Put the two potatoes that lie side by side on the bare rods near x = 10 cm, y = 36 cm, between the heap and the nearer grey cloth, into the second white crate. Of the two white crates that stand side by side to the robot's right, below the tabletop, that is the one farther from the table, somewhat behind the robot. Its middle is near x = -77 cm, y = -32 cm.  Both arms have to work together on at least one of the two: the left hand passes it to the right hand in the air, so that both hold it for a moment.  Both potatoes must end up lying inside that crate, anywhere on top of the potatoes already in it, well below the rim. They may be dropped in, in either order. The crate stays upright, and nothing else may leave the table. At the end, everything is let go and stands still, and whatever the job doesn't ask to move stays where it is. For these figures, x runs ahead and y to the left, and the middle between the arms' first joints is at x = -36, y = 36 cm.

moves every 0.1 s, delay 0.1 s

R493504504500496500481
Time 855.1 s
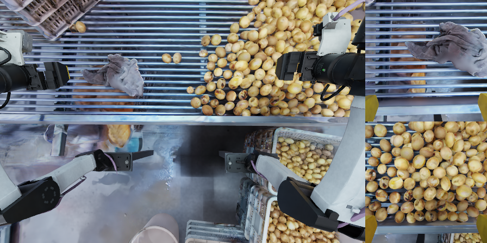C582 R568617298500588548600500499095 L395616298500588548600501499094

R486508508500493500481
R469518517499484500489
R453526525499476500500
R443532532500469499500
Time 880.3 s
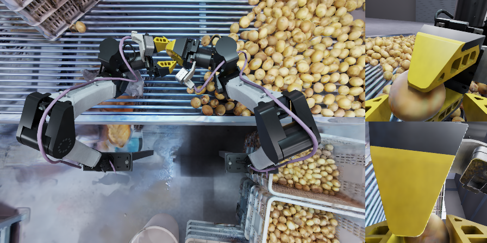C582 R477636323404498529500400494037 L483641322598504519519490402066

R499513493488496500490 L496490504512499499500
R499514493488495500490 L496489504512499499500
R499514493489496499490 L497489503512499499500
R499513494490497499490 L498490502510499499500
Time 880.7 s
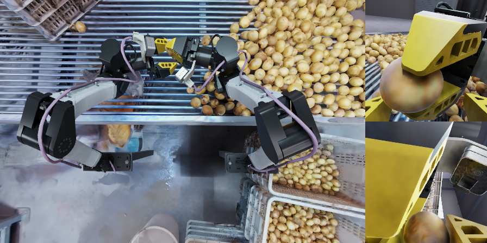C582 R477635323404497528502400494037 L483641321598504518519490402067

R499512495492498499490 L498491502508499499500
R509509496495499499490 L495493502505499499500
R519506496 L491494501503499499500
R541501495498503499490 L482496498
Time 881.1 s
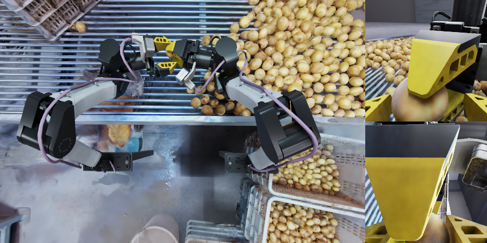C582 R477638321403500526501400503037 L482640322598502519519497402067

R562495496499508499490 L475497494
R577487497499514499490 L469496490
R580484498499517499490 L467492489
R579489500496521499490 L468491488501503499500
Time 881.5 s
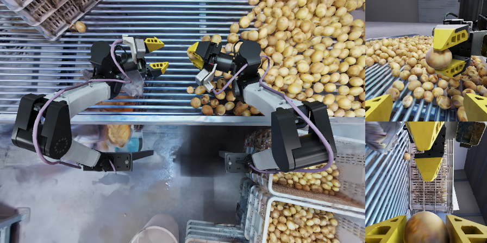C582 R498640322407503537500400509037 L474641322598503522522497402067

R579497502493524498490 L469492487501504500500
R579502502490527498490 L474494487500504500500
R580504502489530498490 L478496487499504500500
R580506499489532498490 L485498488498504500500
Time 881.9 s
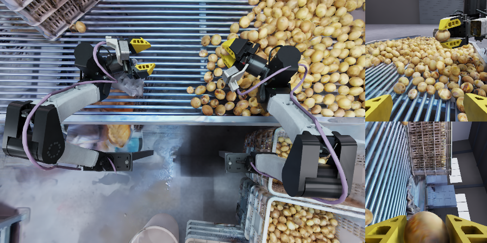C582 R524637323420508560503401516037 L464639321598502522522499402067

R581508496488532498490 L490499489498503500500
R581510491487533498490 L496498491498503500500
R581511487487533498490 L498497492
R579512480487533498490 L500496494
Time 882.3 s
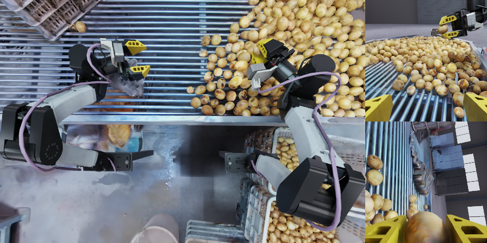C582 R551638323445516582510404525037 L461639319598502520520499402067

R578514475486532498490 L499497495
R576514468486532498490 L499497495
R574514464486532498490 L499497496
R571511458487532499490 L500498496
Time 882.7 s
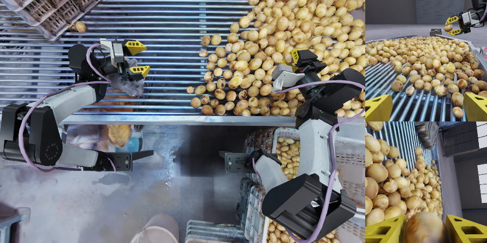C582 R576641315476528593521408533037 L461639319598501519519499402067

R570509454487532499490 L500500497
R568507449488532499490 L500503499
R566505446488531499490 L500503500
R563502442489530498490
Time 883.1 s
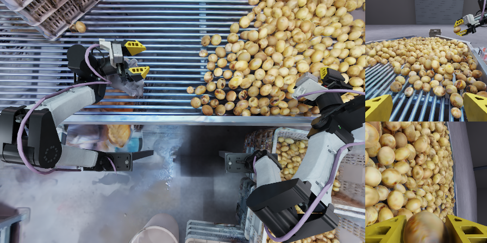C582 R599646301509540591537414535037 L461638318598501519519499402067

R560500440489530498490
R556500436490529498490
R553499434490528499490
R550500431490528499490
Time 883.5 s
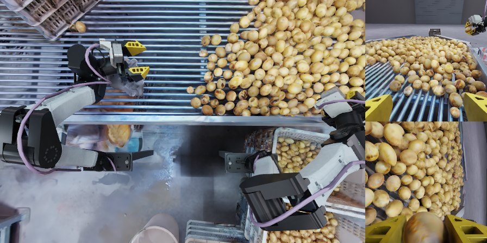C582 R619649282537550578551419528037 L461638318598502519519498402067

R548501430490527499490
R544504428490526500490
R542505426491526500490
R539504424491525500490
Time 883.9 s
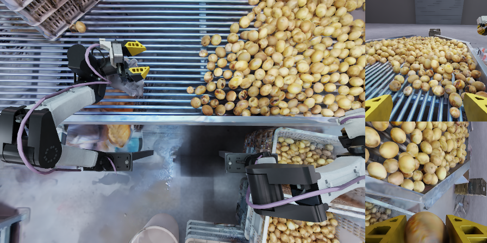C582 R634652259556558559562423516037 L461638318598502519519498402067

R537503423491524500490
R533504421491523499490
R531504420491522499490
R526507418490521499490
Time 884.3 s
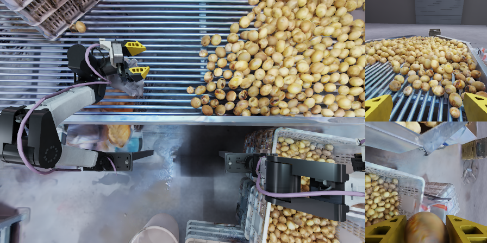C582 R645657235567564537569428501037 L461638318598502519519498402067

R526506417490520499490
R522507416490520498490
R520509416490519498490
R515513416490518499490
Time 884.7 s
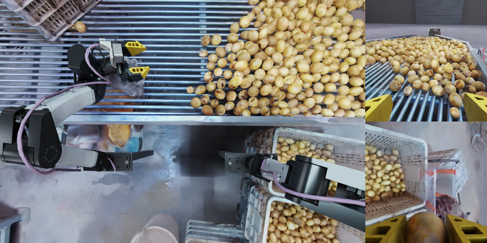C582 R651664210570570517572432486037 L461638318598502519519498402067

R512516416490517499490
R507519417489517500490
R504522418490516500490
R500527420490515501490
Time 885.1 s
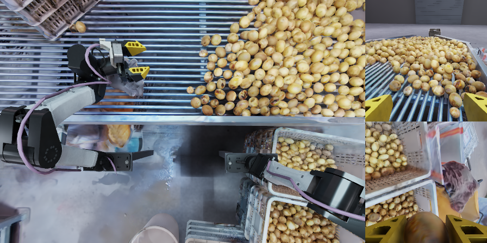C582 R652674185568574500571435473037 L461638318598502519519498402067

R498531421490515502490
R493536425491514503490
R490540428491513503490
R487545434492512503490
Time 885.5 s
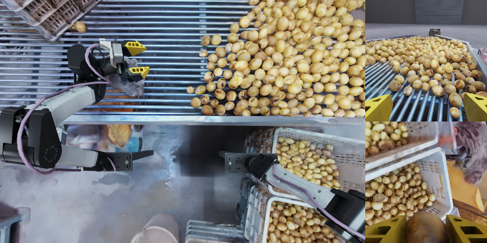C582 R649689163562578487569439462037 L461638318598502519519498402067

R484549438492511504490
R482554445493510504490
R480557450493510505490
R477561457494509505490
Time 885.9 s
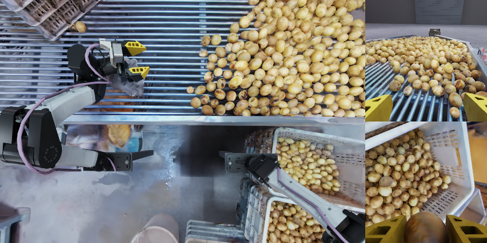C582 R642709148554582478567443452037 L461638318598502519519498402067

R476563464495508506490
R475564472495507506490
R474564478495506506490
R477556485495504505490
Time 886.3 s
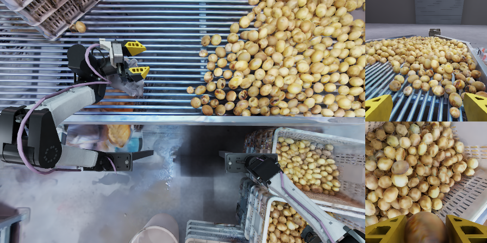C582 R633732140545586475565449443037 L461638318598502519519498402067

R480548488496503504490
R487530489495501503490
R493518488494500502490
R498507488494499501490
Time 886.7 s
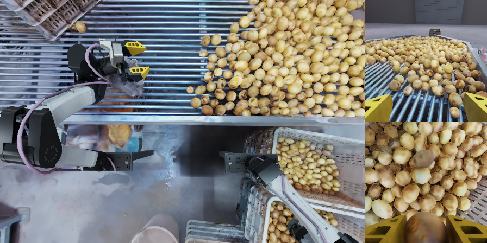C582 R626748141539588474565454439037 L461638318598502519519497402067

R500503489495498501490
R499502491496498501540
R498502493497498501540
R497503495497498502540
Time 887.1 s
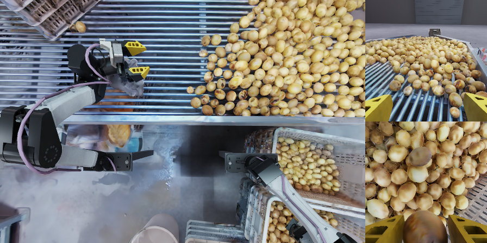C582 R627749139540587472564451440057 L461638318598502519519498402067

R497504496498498502512
R497504497498499502507
R497503498
R498502500
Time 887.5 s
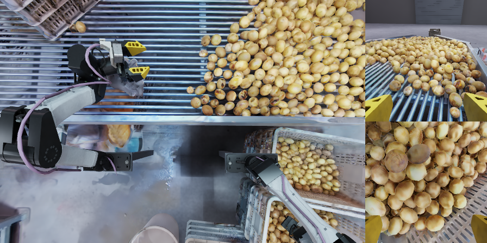C582 R627749138540587471565451442085 L461638318598502519519498402067

hold
hold
hold
hold
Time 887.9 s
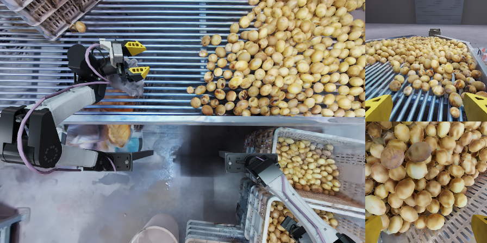C582 R626749137539587470566451443085 L461638318598502519519498402067

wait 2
R501493503502499500500
R501486505504499500500
R502467512509498499500
R505447516513497499500
R509428517515496497500
R512421518516495496500
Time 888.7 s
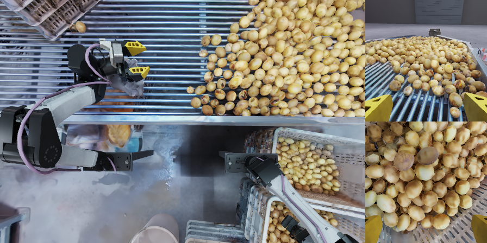C582 R625743141537590477567457440085 L461638318598502519519498402067

R507433524518496497500
R502448530519496499500
R499465528517497500500
R500473523514497500500
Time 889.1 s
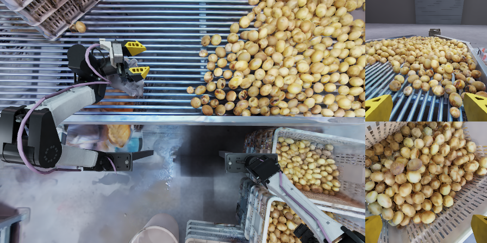C582 R628723143540591487568461438085 L461638318598502519519498402067

R501479515509498499500
R503481509506498498500
R505482505503499497500
R506482502502499496500
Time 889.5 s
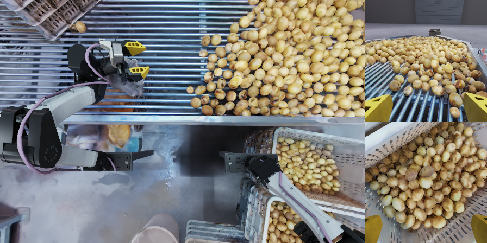C582 R627722147537593496570469435085 L461638318598502519519498402067

R507481500501499496500
R507481500500499496500
R506483499500499496500
R505489499
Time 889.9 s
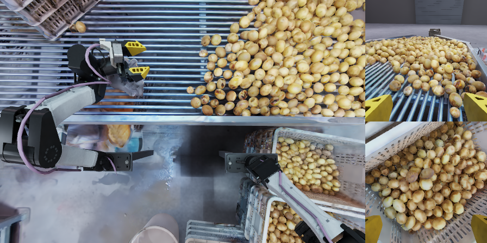C582 R627719147539592497570468435085 L461638318598502519519498402067

R502497501
R499502502
R498503501
R498503501
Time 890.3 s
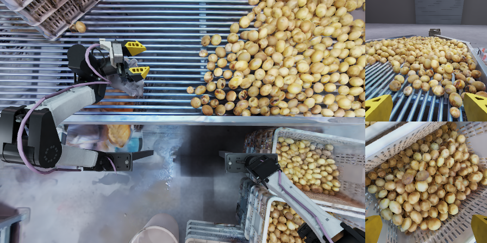C582 R629717147541591498569467436085 L461638318598502519519498402067

R499502500
R499502500
R499502500
R499502500
